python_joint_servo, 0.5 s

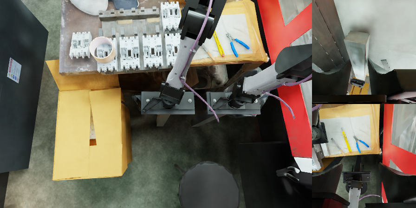R joints -11 86 111 -88 -5 -10, 274 -187 306, 46 0 -89, 0 -100 0, 87. L joints -20 117 81 -62 -13 -24, 298 57 20, -4 26 -96, 5 -96 -26, 37. Camera -187 218 795, 22 -3 -98, -1 -100 3
right.servo_j([-0.191, 1.503, 1.946, -1.543, -0.086, -0.179])
right.gripper.move(0.087)
left.servo_j([-0.350, 2.048, 1.414, -1.076, -0.233, -0.423])
left.gripper.move(0.037)

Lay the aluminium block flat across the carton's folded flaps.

left.servo_j([-0.331, 1.970, 1.333, -0.974, -0.095, -0.403])
left.gripper.move(0.043)
